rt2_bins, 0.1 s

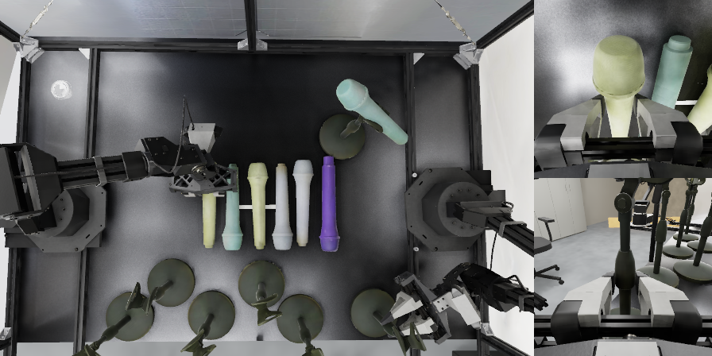R -256 -289 119, -51 86 1, 86 51 0, 24. L 43 119 25, -27 0 -96, 0 -100 0, 33. Camera 4 -14 927, 8 -1 -100, 0 -100 1

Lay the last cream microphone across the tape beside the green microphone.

0 128 128 128 128 128 128 255 128 128 128 127 128 128 255
